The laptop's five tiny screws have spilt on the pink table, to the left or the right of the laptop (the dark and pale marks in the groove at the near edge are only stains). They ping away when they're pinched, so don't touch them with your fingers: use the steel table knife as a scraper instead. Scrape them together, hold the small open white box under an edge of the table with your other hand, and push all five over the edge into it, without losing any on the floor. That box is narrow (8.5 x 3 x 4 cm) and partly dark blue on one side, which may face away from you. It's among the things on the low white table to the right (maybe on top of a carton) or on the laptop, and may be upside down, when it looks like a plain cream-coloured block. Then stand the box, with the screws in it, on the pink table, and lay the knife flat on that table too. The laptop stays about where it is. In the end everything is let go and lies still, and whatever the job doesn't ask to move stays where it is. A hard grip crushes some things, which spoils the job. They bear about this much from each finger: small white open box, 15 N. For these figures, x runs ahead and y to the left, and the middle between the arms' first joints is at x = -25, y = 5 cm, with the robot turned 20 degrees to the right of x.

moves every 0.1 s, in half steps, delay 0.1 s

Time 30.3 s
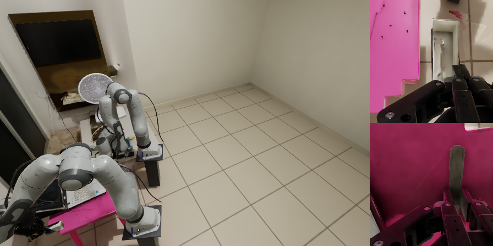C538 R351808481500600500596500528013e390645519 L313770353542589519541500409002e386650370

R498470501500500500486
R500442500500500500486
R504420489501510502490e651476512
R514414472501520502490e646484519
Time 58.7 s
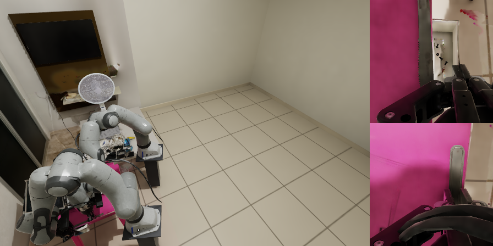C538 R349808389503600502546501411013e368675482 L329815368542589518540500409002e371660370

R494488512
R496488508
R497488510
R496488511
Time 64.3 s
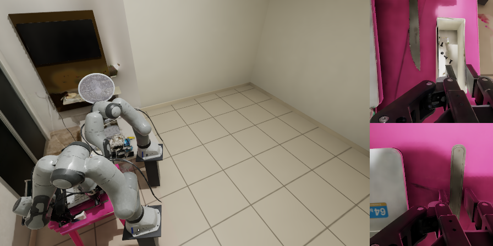C538 R350808412500600501546501411024e373662494 L321801383541589519540501409017e378654376

R503476500 L499480486
R501456504 L488464484
R508430514 L478442484
R516422521 L475436484
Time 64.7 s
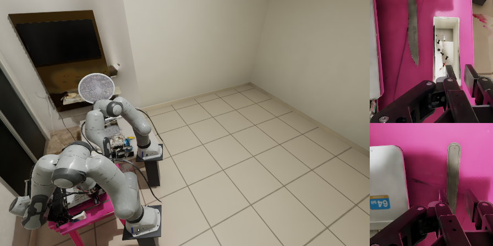C538 R350800412500600500546500411024e376658497 L319794381541589519540501409017e380653376

R520418525 L470428480
R518416527 L466420479
R512448519 L481452485
R505484509 L497486492
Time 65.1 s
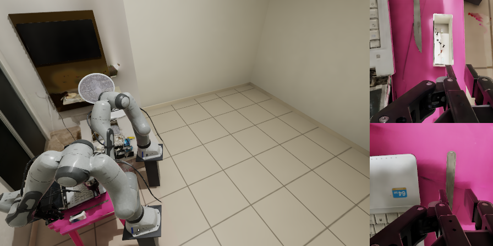C538 R354784416500600501546501411024e385651504 L312779378541589519540501408017e383651376

R501510502 L508512497
R497506500 L502506496
R497496500
hold
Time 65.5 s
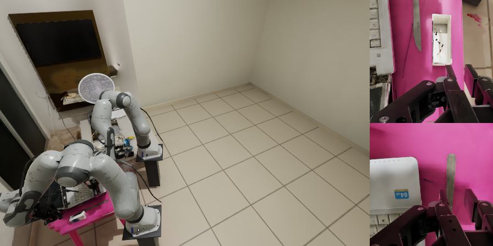C538 R354785416501600500546500411024e386650505 L313781378541589519540500408017e383651376

hold
hold
hold
hold
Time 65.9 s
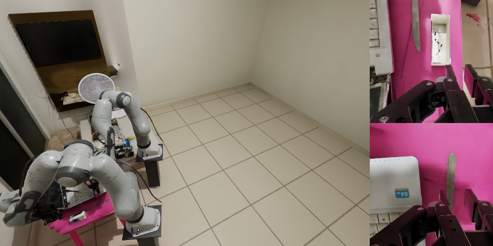C538 R354785416501600501546500411024e386650505 L313781377542589518540500408017e383651376

hold
hold
hold
hold
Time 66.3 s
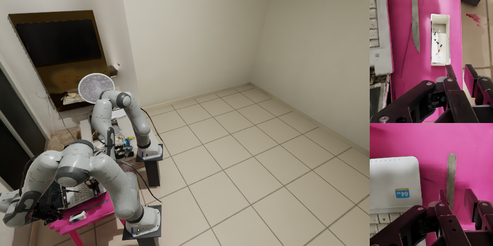C538 R354785416500600501546500411024e386650505 L313781377542589518540500408017e383651376

hold
hold
hold
hold
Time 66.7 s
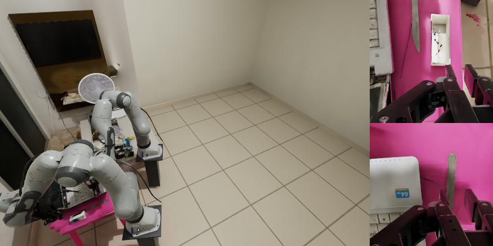C538 R354785416500600501546500411024e386650505 L313781377542589518540500408017e383651376

hold
hold
hold
hold
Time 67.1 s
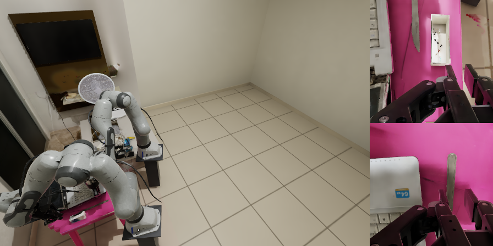C538 R354785416500600501546500411024e386650505 L313781377542589518540500408017e383651376

done
